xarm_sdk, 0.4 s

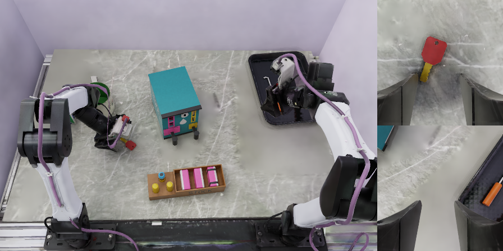R 369 -260 181, 58 54 -61, 67 -74 -1, 46. L 312 223 24, -18 -63 -75, -96 26 2, 55. Camera -174 22 975, 50 -3 -87, -2 -100 3
right.set_servo_cartesian([368.7, -260.2, 180.8, -178.6, -52.3, 40.9])
right.set_gripper_position(431)
left.set_servo_cartesian([311.8, 223.0, 24.5, 178.7, -41.1, -104.4])
left.set_gripper_position(510)

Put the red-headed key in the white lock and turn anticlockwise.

right.set_servo_cartesian([368.6, -260.1, 180.8, -178.6, -52.3, 40.9])
right.set_gripper_position(426)
left.set_servo_cartesian([316.1, 219.8, 29.0, 180.4, -41.6, -105.1])
left.set_gripper_position(508)
